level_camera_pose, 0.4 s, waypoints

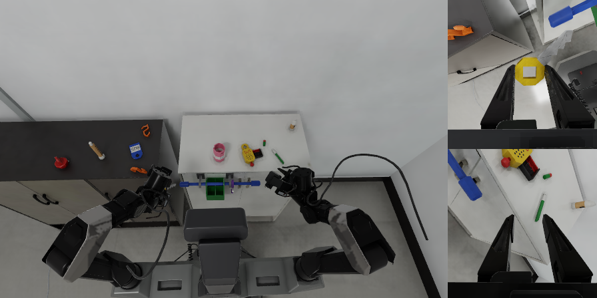R 215 856 403, -29 57 77, 47 -61 64, 36. L -231 867 342, -1 84 55, 91 24 -35, 33. Camera 958, 1 86 52, 100 -1 0
R554714351471557577547439564036 L442717335499584555591524465033

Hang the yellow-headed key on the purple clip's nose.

R554714351471557577547439564037 L457719329513579560563540434000
